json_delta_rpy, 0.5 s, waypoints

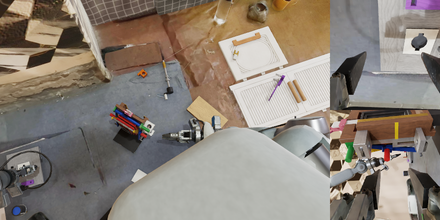R 268 -84 149, 52 85 3, -1 4 -100, 39. L 460 486 93, 24 -9 -97, 25 97 -3, 71. Camera 98 18 1202, 25 -15 -96, -52 -85 0

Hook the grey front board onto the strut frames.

{"right": {"position": {"x": -0.2, "y": -0.1, "z": 0.0}, "rotation": {"roll": 0.0, "pitch": 0.1, "yaw": 0.0}}, "left": {"position": {"x": 3.3, "y": 8.1, "z": -0.8}, "rotation": {"roll": 0.9, "pitch": -1.0, "yaw": -0.2}, "grip": 0.71}}
